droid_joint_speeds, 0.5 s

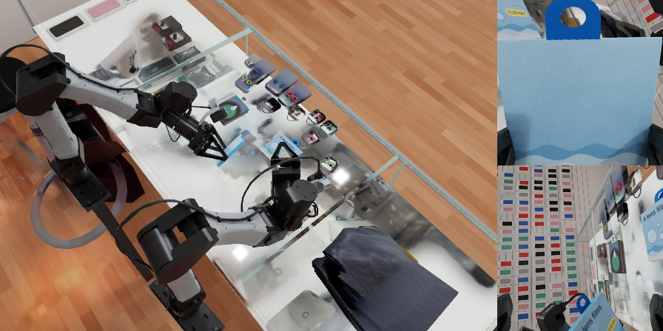R joints -12 88 40 29 -59 71, 392 -184 187, 65 74 -18, -9 -16 -98, 98. L joints -28 92 46 12 35 -30, 320 -33 132, 32 -83 -46, -45 -56 69, 92. Camera -52 -538 1099, 35 38 -86, 73 -68 0

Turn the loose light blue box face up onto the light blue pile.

[0.58, 0.03, 0.03, 0.00, 0.00, 0.00, 0.00, 0.37, 0.29, -0.31, 1.55, 0.75, -1.50, 0.18]
